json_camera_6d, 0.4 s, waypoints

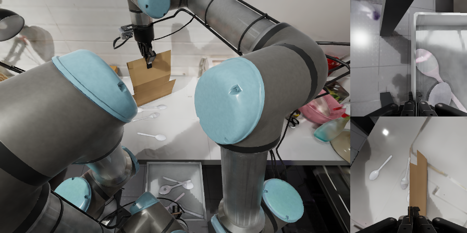R -113 -221 730, 1 64 77, -50 -66 55, 3. L 3 430 709, -1 33 94, 0 -94 33, 4. Camera 750, 1 -61 -80
{"right": {"position": [-0.113, -0.221, 0.730], "rotation": [-0.864, 0.396, -0.312, -0.504, -0.663, 0.553], "gripper": 0.003}, "left": {"position": [0.003, 0.430, 0.709], "rotation": [-1.000, -0.004, -0.008, 0.001, -0.944, 0.331], "gripper": 0.004}}

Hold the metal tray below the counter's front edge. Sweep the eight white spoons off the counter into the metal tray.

{"right": {"position": [-0.056, -0.144, 0.673], "rotation": [-0.864, 0.396, -0.311, -0.503, -0.665, 0.552], "gripper": 0.000}, "left": {"position": [-0.002, 0.430, 0.709], "rotation": [-1.000, -0.005, -0.008, 0.002, -0.944, 0.331], "gripper": 0.000}}
